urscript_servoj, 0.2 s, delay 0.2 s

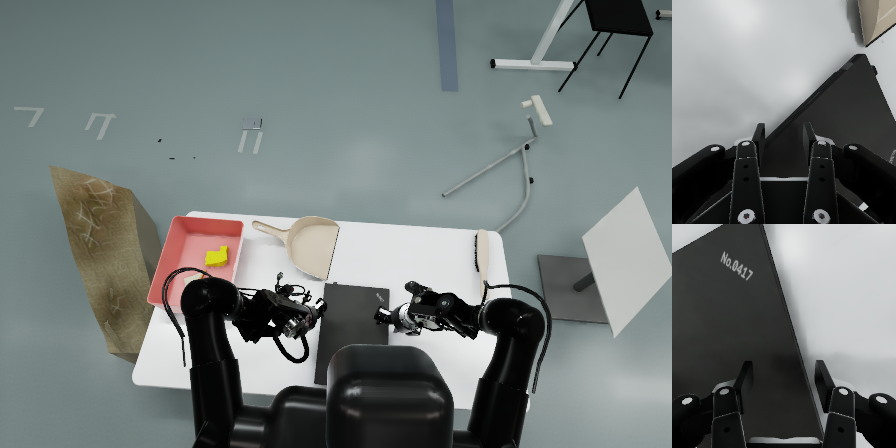R joints 95 -18 -39 89 7 7 -22, 340 -106 43, 10 27 -96, -31 -91 -29, 56. L joints -94 20 39 -100 -34 21 10, 341 111 45, 27 -23 -93, 71 -61 36, 38. Camera -16 47 1278, 49 2 -87, 7 -100 2
servoj([1.6611, -0.3214, -0.6729, 1.5496, 0.1166, 0.1141, -0.3776]) # right
rq_move(92) # right
servoj([-1.6326, 0.3549, 0.6804, -1.7524, -0.5865, 0.3732, 0.1684]) # left
rq_move(143) # left

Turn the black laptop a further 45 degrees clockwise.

servoj([1.5982, -0.2559, -0.6729, 1.4837, 0.1133, 0.0968, -0.3612]) # right
rq_move(90) # right
servoj([-1.5663, 0.2825, 0.6795, -1.6778, -0.5813, 0.3782, 0.1476]) # left
rq_move(145) # left
